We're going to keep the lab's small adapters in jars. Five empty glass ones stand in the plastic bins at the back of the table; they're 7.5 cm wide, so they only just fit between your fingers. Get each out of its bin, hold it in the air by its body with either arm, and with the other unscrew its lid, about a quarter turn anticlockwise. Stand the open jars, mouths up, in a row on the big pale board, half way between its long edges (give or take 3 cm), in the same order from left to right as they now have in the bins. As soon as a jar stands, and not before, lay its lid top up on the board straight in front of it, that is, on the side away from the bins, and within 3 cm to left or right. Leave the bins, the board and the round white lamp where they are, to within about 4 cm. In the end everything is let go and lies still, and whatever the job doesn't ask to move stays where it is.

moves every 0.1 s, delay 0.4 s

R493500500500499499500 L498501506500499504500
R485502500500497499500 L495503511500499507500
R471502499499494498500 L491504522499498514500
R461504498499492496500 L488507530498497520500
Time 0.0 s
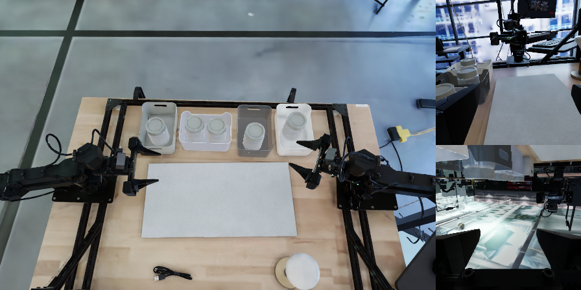C564 R561710345408505539461500408080 L456708332600501499499509400080

R450504498499490496500 L484507538497496524500
R444505498498489495500 L481508543497496527500
R440505498499488494500 L479508549496495529500
R437504498499487494500 L478509550495495530500
R436506498499487494500 L477509550495494531500
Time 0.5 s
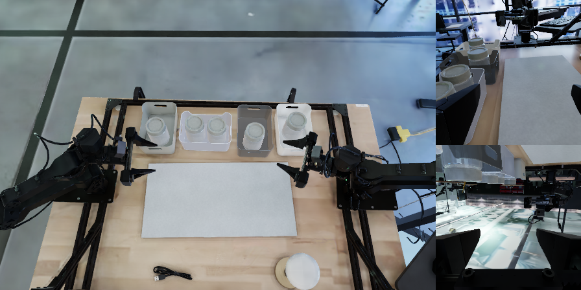C564 R548711345405509531469500405080 L452709342598522503501508400080

R436505497499487494500 L476509551494494531500
R437506497500487493500 L479507544495495527500
R437505497501487493500 L482507537495496523500
R439505498501487494500 L489504523497497515500
R442504498501488494500 L493502514498498509500
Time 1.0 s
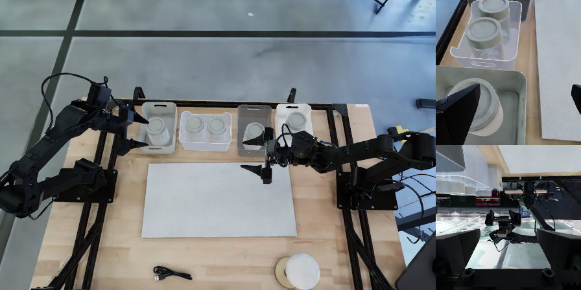C564 R517714345403520509490499400080 L442713366573568507508503400080

R446504498500489495500 L497501505499499504500
R450504498501490495500
R465504498501492496500
R477502499501495497500
R490502500
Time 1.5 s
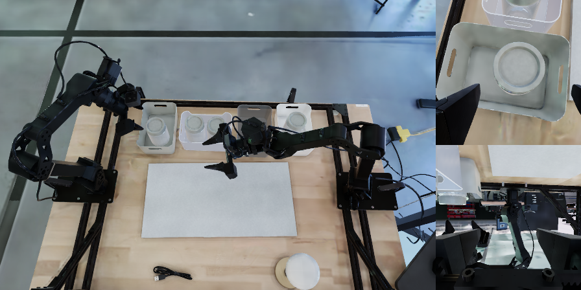C564 R486717345406531488512500401080 L435715380550586506513500401080

R497502500
hold
hold
R500502501
R500502500
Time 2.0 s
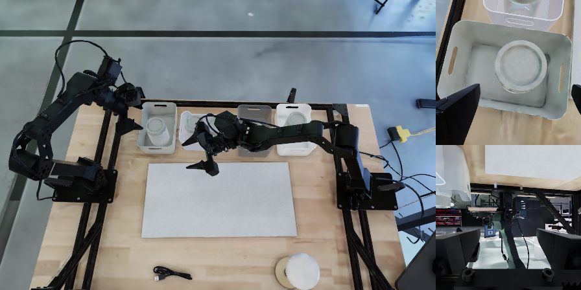C564 R473718345409536480521499402080 L435715380549587507513500401080

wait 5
L504506500
L508512501
L512520502
L515525503500501499500
L515525503
L514524502
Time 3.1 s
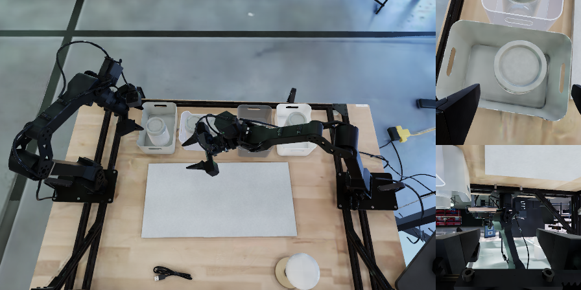C564 R473718344409536480522499402080 L436717380549587506512500401080

L512519502
L509515502
L506510501
L504508501
L503504501500499500479
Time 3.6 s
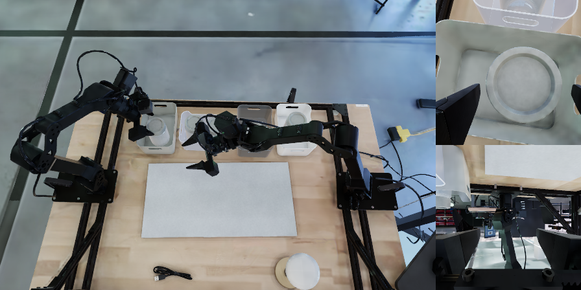C564 R473718344409536480522499402080 L443728381550586506511500401080

L501502501500500500479
L500500500500500500487
L500500500500500500488
L500501500500500500488
hold
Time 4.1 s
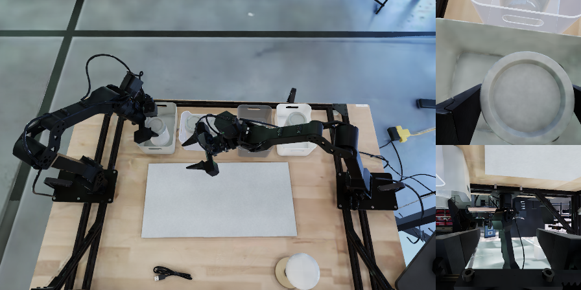C564 R473718344409536480522499402080 L445733381550587506512500401072

hold
L500494500
L500488500
L500473500
L501460500
L501451500
L500449499
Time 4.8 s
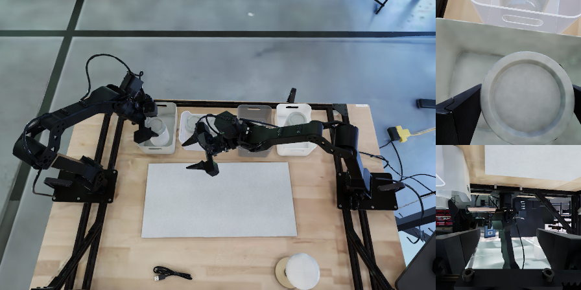C564 R473718344409536480522499402080 L445732381549587506512500401072

R499501500 L501459490501504499490
R497502500 L502471481501509499490
R491504500 L505486465500516500490
R487506500 L507494454501521500490
R483509500 L508500443501527500490
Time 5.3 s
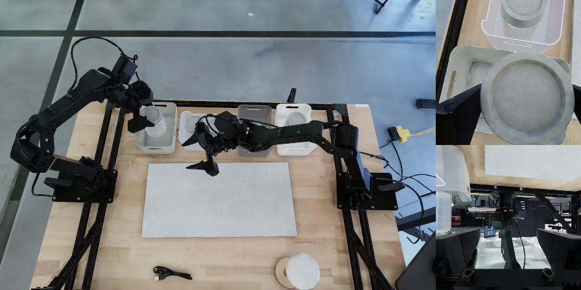C564 R473718344409536480522499402080 L445712381549587506511500401072

R479510499500500501500 L508502437500529499490
R479509500 L507506440500528499490
R481509500 L507509446500526499490
R486506500 L504510462500519500490
R490504499 L503508476500513499490
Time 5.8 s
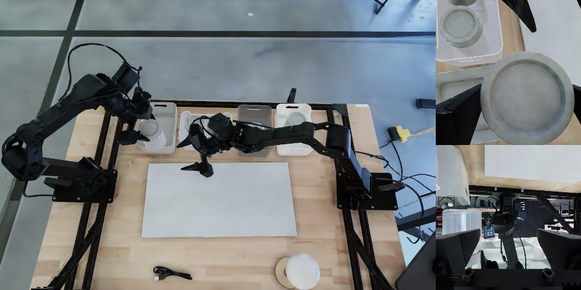C564 R467722345409536479522500402080 L447707360548587489477501403072

R496502499 L502504490500505499490
L501500497
L501498500
hold
hold
